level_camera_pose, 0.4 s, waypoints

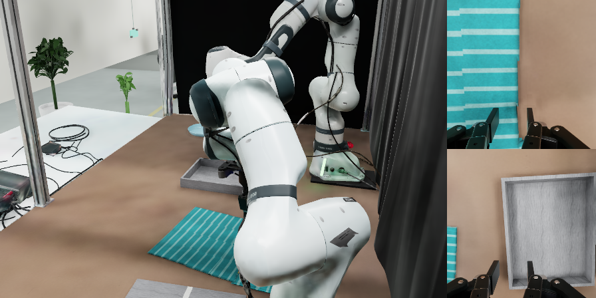R -18 567 1513, 0 100 0, 34 0 94, 38. L 87 721 1265, 0 100 0, 42 0 91, 38. Camera 758, 0 36 93, 100 0 0
R495642628500600500534500594038 L522680566500600500542500591038

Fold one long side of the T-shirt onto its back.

R495642628500600500534500594039 L522685567500600500542500591038
